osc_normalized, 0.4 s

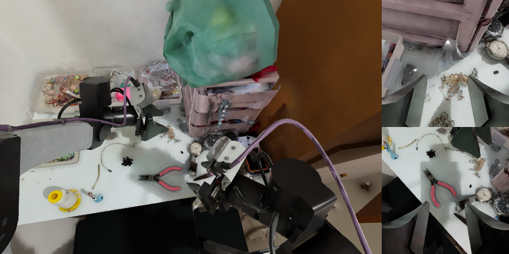R 218 -91 152, 65 67 -37, 72 -70 0, 52. L 420 -27 54, 15 -95 -27, -98 -17 6, 57. Camera 122 -27 564, 46 -14 -88, -16 -98 8

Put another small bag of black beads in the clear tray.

[0.000, 0.000, 0.000, 0.000, 0.000, 0.000, -0.20, 0.011, -0.059, -0.005, -0.021, -0.019, -0.059, -0.33]
